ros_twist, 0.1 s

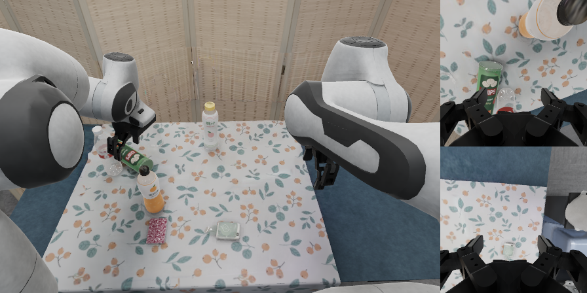R 328 -252 308, -1 1 -100, -100 1 1, 85. L 558 266 184, -2 17 -98, -89 46 9, 85. Camera -82 3 832, 70 -5 -71, -7 -100 0

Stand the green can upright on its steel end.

right_twist: {linear: {x: 0.000, y: 0.000, z: 0.000}, angular: {x: 0.00, y: 0.00, z: 0.00}}
right_gripper: {position: 0.085}
left_twist: {linear: {x: 0.126, y: 0.012, z: -0.065}, angular: {x: 0.08, y: -0.01, z: -0.31}}
left_gripper: {position: 0.085}
